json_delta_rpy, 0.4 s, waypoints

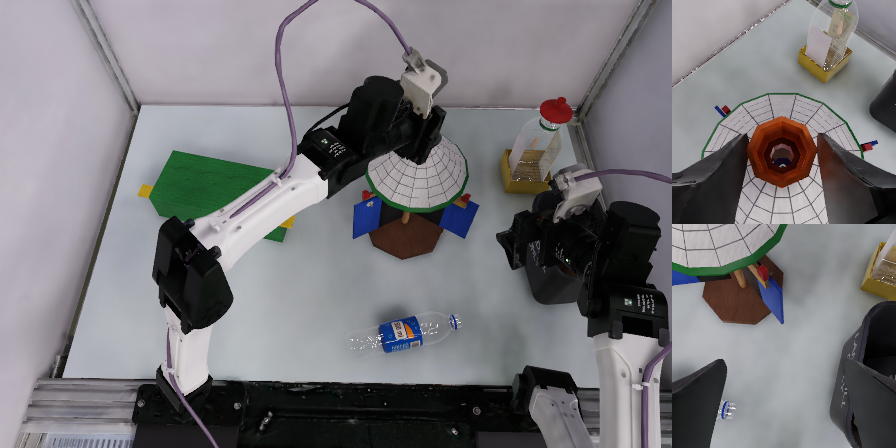R 243 -272 270, 84 33 -42, 37 -93 0, 90. L 410 -110 323, 67 -68 -30, -71 -70 0, 47. Camera -180 27 983, 51 2 -86, 2 -100 -1

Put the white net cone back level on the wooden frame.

{"right": {"position": {"x": 0.0, "y": 0.0, "z": 0.1}, "grip": 1.00}, "left": {"position": {"x": 0.9, "y": -0.7, "z": -14.6}, "rotation": {"roll": 0.6, "pitch": 0.7, "yaw": 0.0}, "grip": 0.02}}
